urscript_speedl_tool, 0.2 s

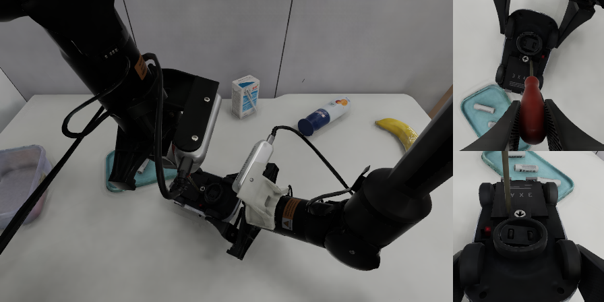R -3 396 232, -73 48 49, 43 -24 87, 80. L -76 263 225, 18 97 13, -16 16 -97, 19. Camera 465, 0 75 66, 100 -1 0

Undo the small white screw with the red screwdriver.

speedl(in_tool([0.000, 0.000, 0.000, 0.00, 0.00, 0.00]), a=5) # right
rq_move(157) # right
speedl(in_tool([0.001, -0.009, 0.000, 0.00, 0.02, 1.27]), a=5) # left
rq_move(239) # left
